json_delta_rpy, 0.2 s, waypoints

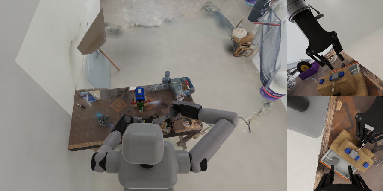R 345 -154 83, -1 13 -99, 95 32 4, 30. L 381 -86 38, 0 -97 -22, -84 12 -53, 0. Camera -120 -3 1292, 52 3 -85, 1 -100 -3

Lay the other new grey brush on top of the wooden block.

{"right": {"position": {"x": -7.8, "y": -11.0, "z": -20.1}, "rotation": {"roll": -1.4, "pitch": 1.1, "yaw": -17.6}, "grip": 0.43}, "left": {"position": {"x": -0.1, "y": 0.0, "z": -0.2}}}
